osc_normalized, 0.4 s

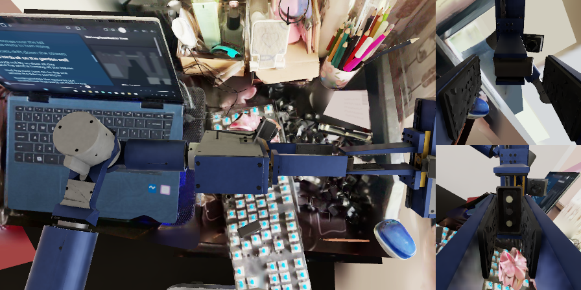R 458 -118 185, -5 100 -3, 86 6 51, 16. L 458 -87 186, 0 -100 0, -52 1 85, 49. Camera 347 45 592, 30 4 -95, 3 -100 -3

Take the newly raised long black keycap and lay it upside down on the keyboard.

[0.000, 0.000, 0.000, 0.000, 0.000, 0.000, 0.98, 0.003, -0.039, 0.001, 0.000, 0.000, 0.000, -0.16]
